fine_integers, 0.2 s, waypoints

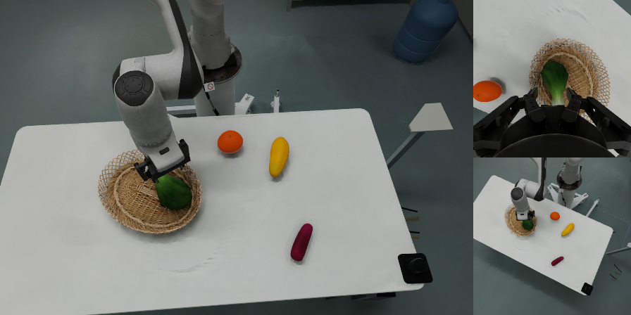R 504 -238 123, 4 -1 -100, 29 -96 2, 65. Camera 905 -168 887, -45 14 -88, 28 96 1
50363,-23774,12319,30925,4654,586,6488

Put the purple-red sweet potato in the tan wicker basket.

54785,-17354,13254,31421,1386,78,6454
